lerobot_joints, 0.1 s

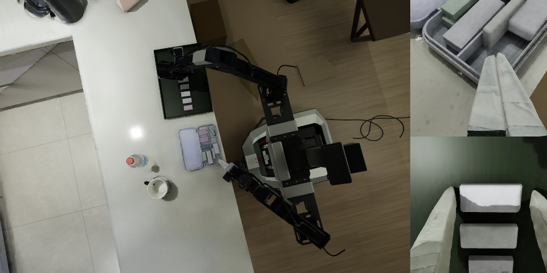R joints -19 140 -100 42 -20 74, 400 -536 20, -3 -34 -94, -100 6 1, 58. L joints -51 147 -41 -83 0 3, 315 -57 21, 56 -72 -40, -79 -62 0, 0. Camera 389 -92 1234, -2 -9 -100, -97 23 0
{"right_j1.pos": -19.1, "right_j2.pos": 140.3, "right_j3.pos": -100.2, "right_j4.pos": 42.1, "right_j5.pos": -19.6, "right_j6.pos": 73.5, "right_grip.pos": 58, "left_j1.pos": -51.3, "left_j2.pos": 146.7, "left_j3.pos": -41.3, "left_j4.pos": -83.1, "left_j5.pos": 0.1, "left_j6.pos": 3.1, "left_grip.pos": 0}

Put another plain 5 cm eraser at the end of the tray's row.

{"right_j1.pos": -19.1, "right_j2.pos": 140.1, "right_j3.pos": -100.3, "right_j4.pos": 42.2, "right_j5.pos": -18.8, "right_j6.pos": 73.2, "right_grip.pos": 66, "left_j1.pos": -51.2, "left_j2.pos": 147.0, "left_j3.pos": -41.0, "left_j4.pos": -82.0, "left_j5.pos": -0.4, "left_j6.pos": 3.3, "left_grip.pos": 0}
